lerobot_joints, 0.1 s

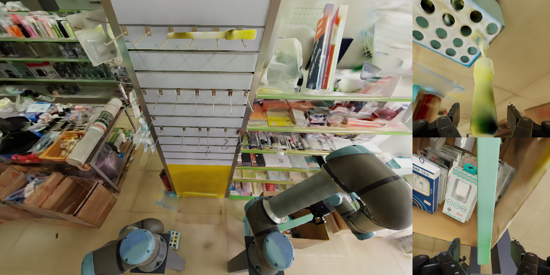R joints 14 -53 117 -126 -91 -182, 221 -620 1027, -14 45 -88, -95 -30 0, 70. L joints 113 64 27 -47 85 -185, 206 539 292, 61 37 -70, -51 86 0, 66. Camera -85 6 2110, 67 1 -74, 3 -100 0
{"right_j1.pos": 14.4, "right_j2.pos": -52.7, "right_j3.pos": 116.6, "right_j4.pos": -126.2, "right_j5.pos": -91.3, "right_j6.pos": -182.2, "right_grip.pos": 80, "left_j1.pos": 113.3, "left_j2.pos": 64.1, "left_j3.pos": 26.8, "left_j4.pos": -46.8, "left_j5.pos": 84.9, "left_j6.pos": -184.5, "left_grip.pos": 76}

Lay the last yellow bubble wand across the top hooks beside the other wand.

{"right_j1.pos": 14.4, "right_j2.pos": -52.7, "right_j3.pos": 116.6, "right_j4.pos": -126.2, "right_j5.pos": -91.3, "right_j6.pos": -182.2, "right_grip.pos": 80, "left_j1.pos": 113.4, "left_j2.pos": 64.1, "left_j3.pos": 26.8, "left_j4.pos": -46.7, "left_j5.pos": 84.9, "left_j6.pos": -184.6, "left_grip.pos": 71}
